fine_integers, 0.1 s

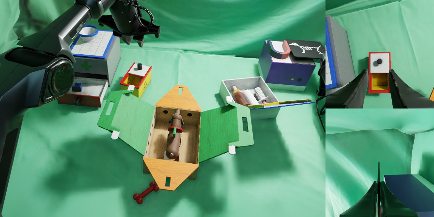R 619 -408 121, 99 -9 -6, -6 1 -100, 3. L 554 145 169, 47 -11 -88, -22 -98 0, 30. Camera -130 16 575, 72 5 -69, 10 -99 4
61901,-40793,12075,-12076,13277,-12464,285,55436,14468,16947,29699,-3339,7665,2980

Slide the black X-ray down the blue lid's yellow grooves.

57198,-39794,16475,-12624,13915,-12289,0,55456,14474,16957,29699,-3336,7676,3038
